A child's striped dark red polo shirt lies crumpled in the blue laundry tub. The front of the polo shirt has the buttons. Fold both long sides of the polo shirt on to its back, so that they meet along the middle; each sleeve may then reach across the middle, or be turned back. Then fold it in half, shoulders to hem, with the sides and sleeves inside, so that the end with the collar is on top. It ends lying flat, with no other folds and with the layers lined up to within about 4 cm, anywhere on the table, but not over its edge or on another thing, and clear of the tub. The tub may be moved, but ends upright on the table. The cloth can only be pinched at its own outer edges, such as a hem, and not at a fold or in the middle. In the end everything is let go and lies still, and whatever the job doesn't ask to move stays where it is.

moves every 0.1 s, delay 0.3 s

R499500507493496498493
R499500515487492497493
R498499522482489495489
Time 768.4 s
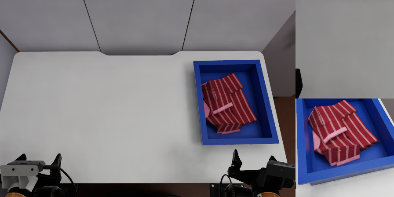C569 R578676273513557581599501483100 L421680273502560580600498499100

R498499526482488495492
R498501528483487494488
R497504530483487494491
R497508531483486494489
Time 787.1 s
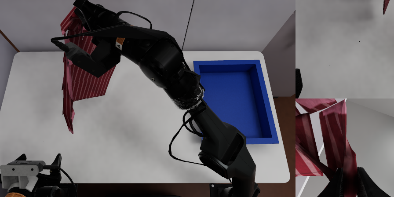C569 R460600336425518564465407486012 L421680273502560580600498499100

R490492484501496504490
R494488486501497504490
R497484487501497505490
R499483489501498505490
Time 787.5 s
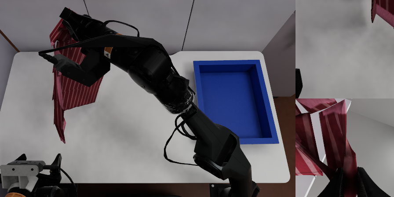C569 R454604332423521560465408486012 L421680273502560580600498499100

R499486491501498504490
R497489491501498504490
R497490491500498504490
R499489492501498504490
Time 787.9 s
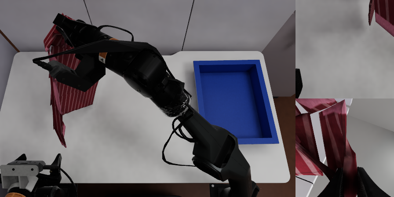C569 R452603329421520558466407485012 L421680273502560580600498499100

R502486494501499504490
R503485495501499504490
R505482495501499505490
R505484495501499504490
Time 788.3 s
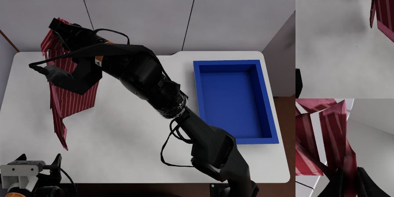C569 R450605328421521557465408485012 L421680273502560580600498499100

R504486496501499504490
R504486496501500504490
R504488497501500503490
R504489498
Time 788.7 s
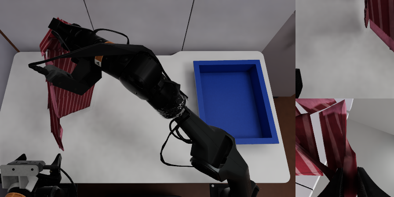C569 R450604328420520557466407485012 L421680273502560580600498499100

R503492499
R502497499
hold
hold
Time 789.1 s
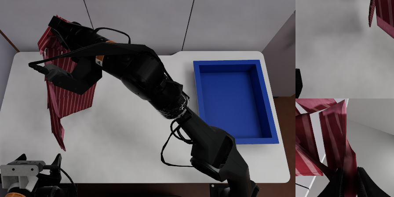C569 R450601327419517557469406484012 L421680273502560580600498499100

R498503501
R498504501
R498504501
R498506501
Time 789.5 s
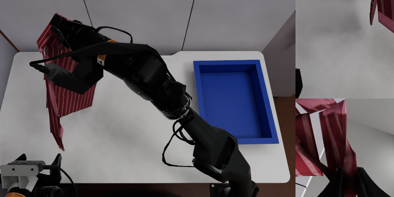C569 R451600327419516557470406483012 L421680273502560580600498499100

R498505501
R498504501
R499502500
hold
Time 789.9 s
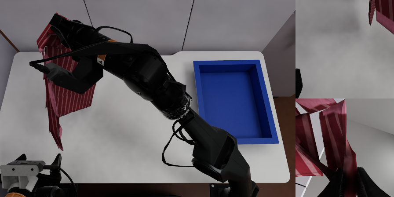C569 R451600327419516557470406484012 L421680273502560580600498499100

hold
hold
hold
hold
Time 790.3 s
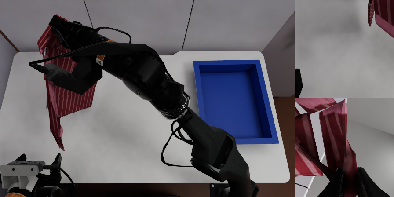C569 R450601327419517557469406484012 L421680273502560580600498499100

hold
hold
hold
hold
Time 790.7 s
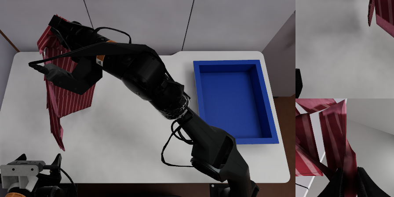C569 R450601327419517557469406484012 L421680273502560580600498499100

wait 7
R505506500500500499490
R509511499499501498490
R516517496
R521519494499502500490
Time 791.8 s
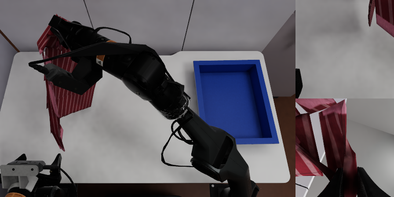C569 R451602326419518556468407484012 L421680273502560580600498499100

R526522492
R529524491500502500490
R524520493
R525521493500502499490
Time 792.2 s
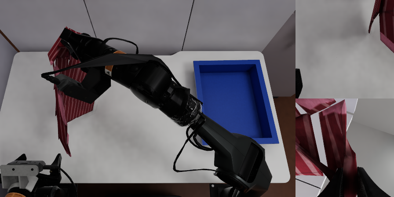C569 R456610323420522556466407488012 L421680273502560580600498499100

R527524491
R528525491500501498490
R529526490499501498490
R530526489499502498490
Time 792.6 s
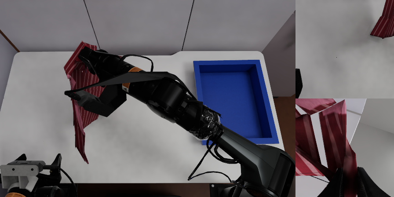C569 R464618318421524556464407489012 L421680273502560580600498499100

R529525489498502498490
R530526490498502498490 L502497507496502501490
R531527490498502498490 L503493514491505502490
R529527490499502498490 L504489519489507503495
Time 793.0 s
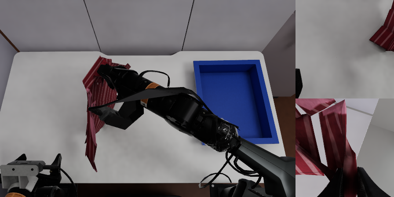C569 R473626313422528557462408492012 L421680273502560580600498499100

R530527490499502498490 L506488524490508503490
R531528490498503498490 L506490527490508503490
R530526490498503498490 L506492527490508503495
R530527489497503498490 L508495530490508502489
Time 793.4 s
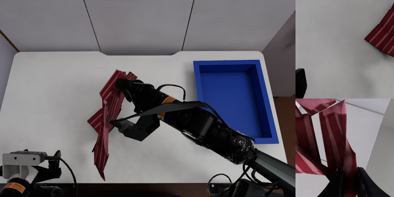C569 R483635309424531557459409495012 L422678278504570571600501494086

R531527488497503498490 L508498532489508503490
R530526488497503499490 L508499532490508503495
R531528488497503498490 L511503533490508502490
R531529488496503498490 L513507535490508502490
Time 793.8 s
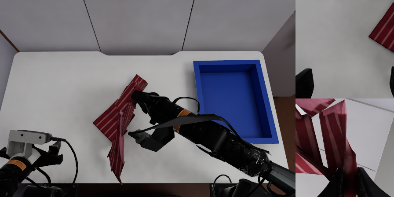C569 R493643304426535558458409500012 L424678286507580560599503485072

R530529488496503498490 L513509534490508502495
R530530488496503497490 L513513535490508503490
R531532487496504496490 L513517536490509503490
R530531488496504496490 L514518534490509503495
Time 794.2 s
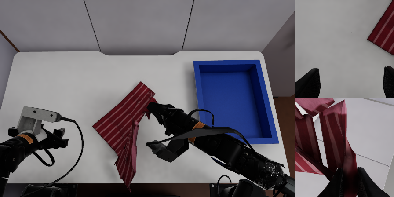C569 R503651300429538559456410505012 L427680296509588548597503476062

R531533489495505495490 L514522532490509503490
R532533489495505495490 L515525530490508502490
R531532490495505495490 L514524528492507502495
R522525493496504495490 L511516520495505501500
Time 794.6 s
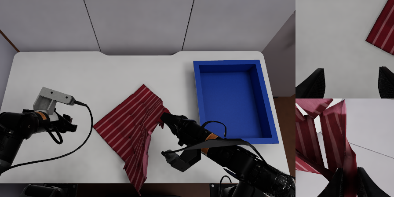C569 R512659295431541560455411510012 L431688307509594533594503467048

R512517496498502496490 L510514516496504500492
R506511499 L509514513496504500492
R504508500 L510514512496504500500
R503508500 L509512511497504500500
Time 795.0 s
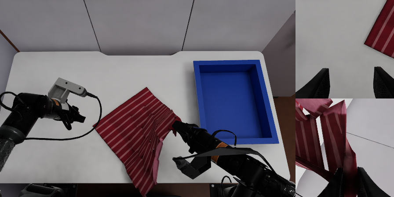C569 R520665292435546561453413516012 L434695313508597524592502461040

R502507499 L508509510498503500500
R502508499 L508507508
R502506499 L507507507498502499500
R502504500 L506507507
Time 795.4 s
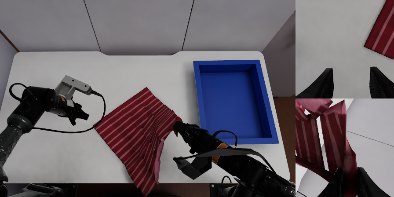C569 R520666292436546561453413516012 L436699316508598519590501457036

R501502500 L506507507498502500500
L506505507
L505503505
L504501504
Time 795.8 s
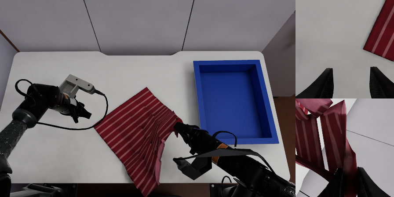C569 R520667292436547561452414516012 L437702317508598517589501455036

L503500503
L503500503
L503500503
L503500503
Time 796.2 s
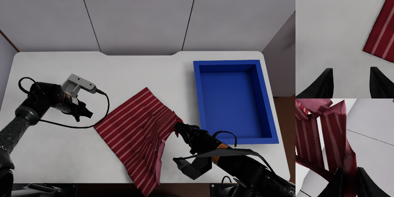C569 R520667292437547561452414516012 L438703318508598516589500455036

L502500502
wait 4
L509510505497506502500
L518520510495512503500
L524529512493517505500
L525532511493519506500
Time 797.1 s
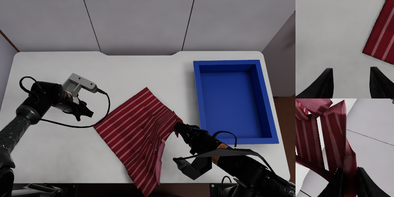C569 R520667292437547561452414516012 L439704319508598516589500453036

L516522507496513505500
L514520505497512504500
L513520504497512504500
L515521504496513504500
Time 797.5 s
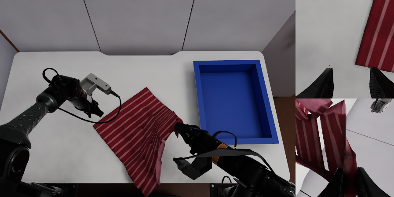C569 R520667292437547561452414516012 L447713322506600506579499439036

L509514502498509504500
L506512501498507503500
L505511501498507503500
L506511501498507503500
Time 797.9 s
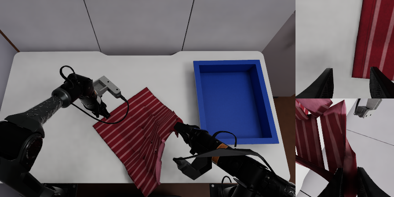C569 R520667292437547561452414516012 L452720323503600502571499430036

L505510500499506503500
L503508500499505502500
L502507500499505502500
L502507501499505502500
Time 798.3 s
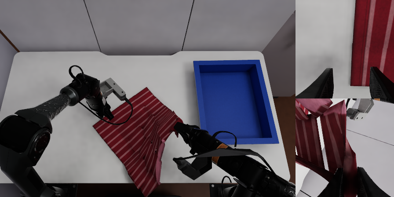C569 R520667292437547561452414516012 L455724323501600499567499426036

L503507501499505502500
L502506500499504502500
L500503500500503502500
hold
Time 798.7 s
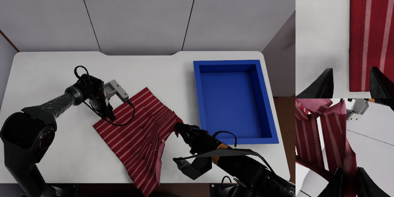C569 R520667292437547561452414516012 L456726324500600498564498423036

L498500500
L498500500
L498500500
L498500500
